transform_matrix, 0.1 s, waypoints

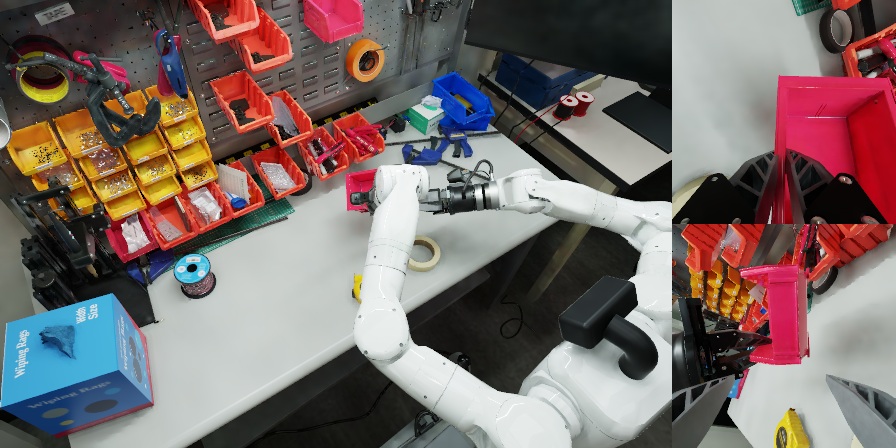R 550 -84 177, 63 72 -29, 18 -50 -85, 81. L 621 -5 166, 48 -21 -85, 72 -46 52, 2. Camera 41 565 1125, 49 -37 -79, -59 -80 1
right matrix: 0.753 0.176 0.634 0.550 -0.486 -0.501 0.716 -0.084 0.443 -0.848 -0.292 0.177; gripper: 0.081
left matrix: 0.501 0.720 0.481 0.621 0.863 -0.459 -0.211 -0.005 0.069 0.521 -0.851 0.166; gripper: 0.002

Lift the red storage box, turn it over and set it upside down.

right matrix: 0.745 0.203 0.635 0.563 -0.475 -0.507 0.719 -0.100 0.468 -0.838 -0.281 0.187
left matrix: 0.502 0.720 0.479 0.621 0.862 -0.462 -0.208 -0.006 0.071 0.517 -0.853 0.166; gripper: 0.000
